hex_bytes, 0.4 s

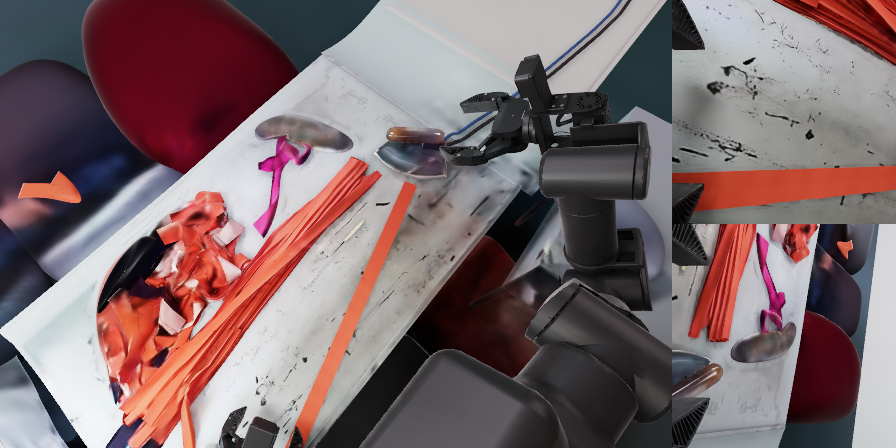R 214 626 457, -72 59 37, 45 -2 89, 108. L -135 896 -74, 12 84 53, 94 8 -34, 108. Camera 917, 0 93 37, 100 0 0

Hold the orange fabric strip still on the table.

8008008008008008000007B9A127AB7077B484F000
